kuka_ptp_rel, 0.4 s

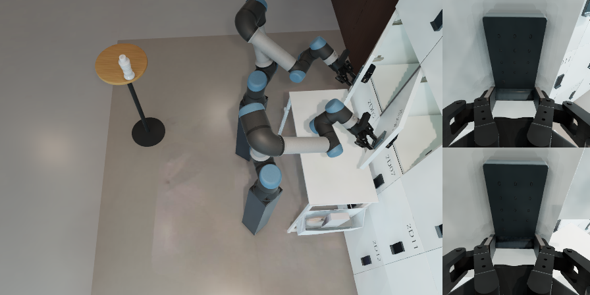R joints -87 -108 131 -172 -91 1, -482 -148 395, -71 50 -50, 57 82 1, 50. L joints -298 -101 125 -165 -126 25, -489 239 395, -73 47 -50, 54 84 0, 49. Camera 301 950 1838, -3 -45 -89, -100 7 0

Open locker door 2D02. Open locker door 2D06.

R: PTP_REL {A1 4.06, A2 -1.52, A3 0.85, A4 1.17, A5 -6.80, A6 4.09}
R: GRIP(9.4)
L: PTP_REL {A1 3.93, A2 0.09, A3 -0.72, A4 4.81, A5 -5.37, A6 6.62}
L: GRIP(9.1)
